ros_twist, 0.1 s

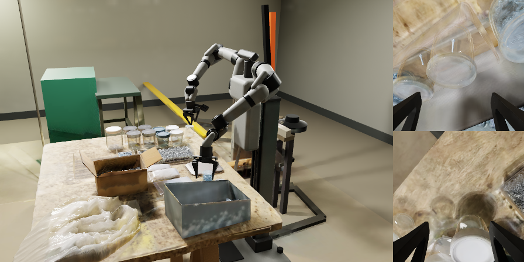R 245 -203 156, -11 3 -99, 71 71 -5, 60. L 405 407 109, 17 30 -94, -87 50 1, 68. Camera 917 1698 831, -32 -88 -34, -94 34 0

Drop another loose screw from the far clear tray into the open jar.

right_twist: {linear: {x: 0.000, y: 0.000, z: 0.000}, angular: {x: 0.00, y: 0.00, z: 0.00}}
right_gripper: {position: 0.060}
left_twist: {linear: {x: 0.016, y: -0.099, z: 0.153}, angular: {x: -0.02, y: -0.01, z: -0.03}}
left_gripper: {position: 0.070}
